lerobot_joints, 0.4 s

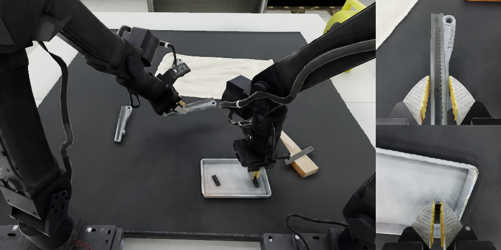R joints 41 92 41 -41 0 27, 170 -120 23, -4 -3 -100, 22 -97 2, 5. L joints -17 101 49 -5 27 34, 341 57 77, 31 -60 -74, -89 -46 0, 22. Camera -185 19 509, 73 3 -69, 4 -100 0
{"right_j1.pos": 41.4, "right_j2.pos": 92.4, "right_j3.pos": 41.4, "right_j4.pos": -41.5, "right_j5.pos": -0.4, "right_j6.pos": 27.3, "right_grip.pos": 6, "left_j1.pos": -17.3, "left_j2.pos": 100.6, "left_j3.pos": 48.6, "left_j4.pos": -4.8, "left_j5.pos": 27.3, "left_j6.pos": 34.5, "left_grip.pos": 24}

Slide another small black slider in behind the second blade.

{"right_j1.pos": 41.1, "right_j2.pos": 90.5, "right_j3.pos": 42.5, "right_j4.pos": -42.5, "right_j5.pos": -0.8, "right_j6.pos": 27.0, "right_grip.pos": 0, "left_j1.pos": -17.3, "left_j2.pos": 100.6, "left_j3.pos": 48.6, "left_j4.pos": -4.8, "left_j5.pos": 27.3, "left_j6.pos": 34.5, "left_grip.pos": 0}
